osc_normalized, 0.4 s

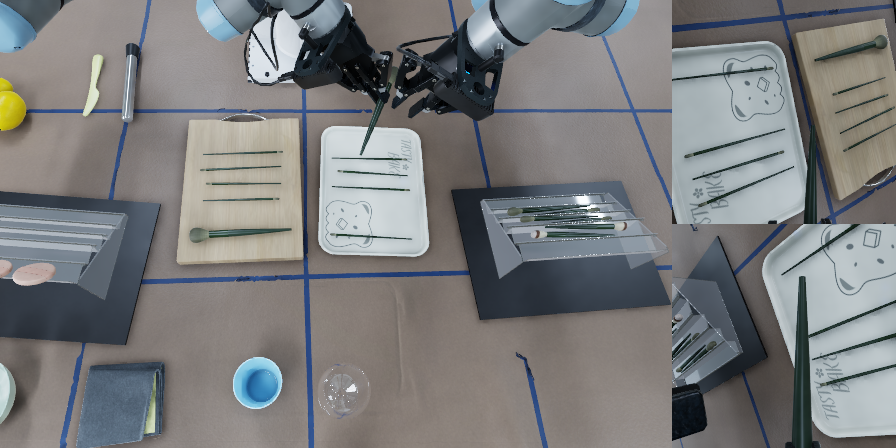R 318 134 186, 17 59 -79, -37 -70 -61, 14. L 380 165 234, -11 -42 -90, -25 -86 44, 32. Camera 847 -13 808, -40 8 -91, 6 100 6

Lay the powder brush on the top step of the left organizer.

[0.008, 0.049, 0.052, 0.028, -0.056, 0.049, 1.00, 0.000, 0.000, 0.000, 0.000, 0.000, 0.000, 0.26]
